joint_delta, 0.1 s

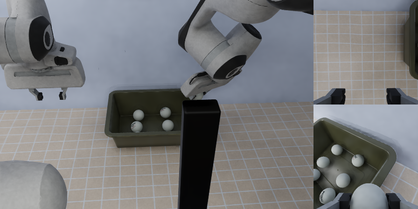R joints 36 24 -16 -126 74 157 -36, 550 -115 138, 25 39 -89, 60 -78 -18, 39. L joints 4 -6 -1 -147 0 142 48, 442 320 223, 0 0 -100, 1 -100 0, 50. Camera -244 59 706, 79 -4 -61, -5 -100 0

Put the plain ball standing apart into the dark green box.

R574516449519346495756499 L500500500500500500500502
